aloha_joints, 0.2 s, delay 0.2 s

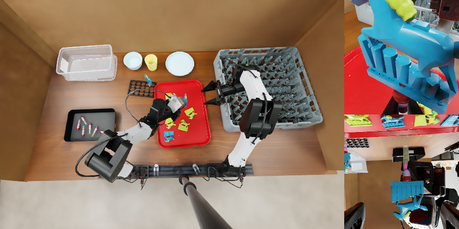R joints -7 122 98 -93 -60 64, 352 -141 175, -12 89 -44, -99 -10 7, 67. L joints -31 94 36 34 23 11, 328 -35 130, 50 -79 -36, -84 -54 1, 10. Camera 29 30 895, 31 -1 -95, -2 -100 0
[-0.534, 1.637, 0.631, 0.595, 0.406, 0.188, 0.10, -0.127, 2.126, 1.709, -1.617, -1.052, 1.109, 0.72]

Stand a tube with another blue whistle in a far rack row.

[-0.425, 1.601, 0.571, 0.600, 0.445, 0.214, 0.04, -0.251, 2.048, 1.702, -1.518, -1.077, 1.260, 0.73]
